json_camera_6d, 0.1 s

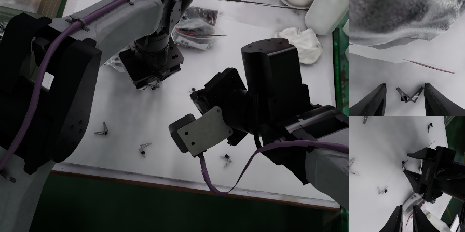R 41 -27 655, -54 -18 82, -47 -75 -47, 10. L -47 -71 795, -6 39 92, 87 -42 24, 38. Camera 720, 4 -41 -91
{"right": {"position": [0.041, -0.027, 0.655], "rotation": [-0.702, 0.639, -0.314, -0.469, -0.746, -0.472], "gripper": 0.010}, "left": {"position": [-0.047, -0.071, 0.795], "rotation": [-0.481, -0.819, 0.314, 0.874, -0.422, 0.240], "gripper": 0.038}}

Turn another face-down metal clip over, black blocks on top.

{"right": {"position": [0.041, -0.027, 0.655], "rotation": [-0.702, 0.640, -0.315, -0.469, -0.746, -0.472], "gripper": 0.010}, "left": {"position": [-0.042, -0.072, 0.798], "rotation": [-0.481, -0.821, 0.308, 0.874, -0.423, 0.238], "gripper": 0.032}}
